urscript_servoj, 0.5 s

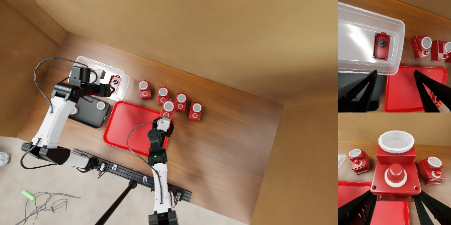R joints 29 90 49 4 21 14, 402 -92 137, 81 6 -58, 7 -100 0, 67. L joints 7 111 105 -63 8 -6, 451 269 184, 36 -12 -93, 15 -97 18, 78. Camera 365 -132 944, 10 4 -99, 34 -94 0
servoj([0.4994, 1.5674, 0.8546, 0.0654, 0.3682, 0.2408]) # right
rq_move(72) # right
servoj([0.1188, 1.9426, 1.8275, -1.0976, 0.1465, -0.1036]) # left
rq_move(42) # left

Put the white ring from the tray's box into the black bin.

servoj([0.7388, 1.5688, 0.8823, 0.0259, 0.5257, 0.3665]) # right
rq_move(185) # right
servoj([0.0411, 1.8322, 1.7632, -1.1773, 0.0173, -0.2449]) # left
